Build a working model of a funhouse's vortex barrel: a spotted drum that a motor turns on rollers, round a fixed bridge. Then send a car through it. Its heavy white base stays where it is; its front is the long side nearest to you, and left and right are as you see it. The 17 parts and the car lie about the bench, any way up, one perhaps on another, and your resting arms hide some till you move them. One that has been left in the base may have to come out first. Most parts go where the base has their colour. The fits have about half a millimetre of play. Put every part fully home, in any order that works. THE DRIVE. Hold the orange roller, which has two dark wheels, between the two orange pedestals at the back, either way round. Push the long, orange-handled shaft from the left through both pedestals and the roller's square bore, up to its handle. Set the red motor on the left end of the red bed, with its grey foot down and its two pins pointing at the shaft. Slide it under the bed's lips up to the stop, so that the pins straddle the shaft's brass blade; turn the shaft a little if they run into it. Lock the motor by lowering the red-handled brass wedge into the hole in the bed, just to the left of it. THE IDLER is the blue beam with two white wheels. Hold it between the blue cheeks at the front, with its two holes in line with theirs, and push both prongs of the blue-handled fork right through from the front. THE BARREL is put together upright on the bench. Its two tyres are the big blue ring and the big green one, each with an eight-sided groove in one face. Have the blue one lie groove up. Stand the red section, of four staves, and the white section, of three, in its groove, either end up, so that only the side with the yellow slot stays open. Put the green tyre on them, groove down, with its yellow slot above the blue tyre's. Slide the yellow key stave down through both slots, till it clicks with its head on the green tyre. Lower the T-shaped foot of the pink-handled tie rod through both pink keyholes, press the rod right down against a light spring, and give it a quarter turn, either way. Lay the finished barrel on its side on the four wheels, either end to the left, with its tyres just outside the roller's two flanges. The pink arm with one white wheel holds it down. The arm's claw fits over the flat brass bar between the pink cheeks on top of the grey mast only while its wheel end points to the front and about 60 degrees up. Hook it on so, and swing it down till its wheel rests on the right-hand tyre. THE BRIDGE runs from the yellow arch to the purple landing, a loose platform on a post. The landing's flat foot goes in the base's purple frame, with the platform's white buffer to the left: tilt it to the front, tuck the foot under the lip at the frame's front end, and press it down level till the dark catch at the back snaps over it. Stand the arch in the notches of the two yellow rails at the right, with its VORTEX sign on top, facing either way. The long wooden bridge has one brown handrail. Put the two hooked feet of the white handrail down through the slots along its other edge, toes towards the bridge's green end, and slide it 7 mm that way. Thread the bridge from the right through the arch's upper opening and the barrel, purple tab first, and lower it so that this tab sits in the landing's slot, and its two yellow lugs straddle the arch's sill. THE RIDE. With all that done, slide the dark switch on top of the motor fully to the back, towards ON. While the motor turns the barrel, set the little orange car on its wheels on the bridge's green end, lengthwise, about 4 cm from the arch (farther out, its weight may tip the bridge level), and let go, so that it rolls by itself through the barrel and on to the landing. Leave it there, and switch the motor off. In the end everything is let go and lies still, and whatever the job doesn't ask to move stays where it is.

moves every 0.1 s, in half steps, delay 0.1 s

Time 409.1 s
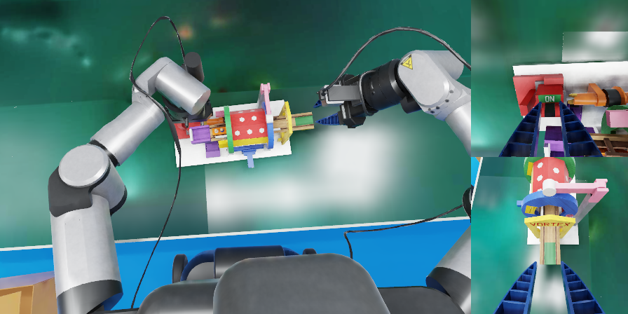C581 R553722311446584493488500599034e610642256 L470749314499600500599500511024e439656263

R502496502
R502496502
R504496502
hold
hold
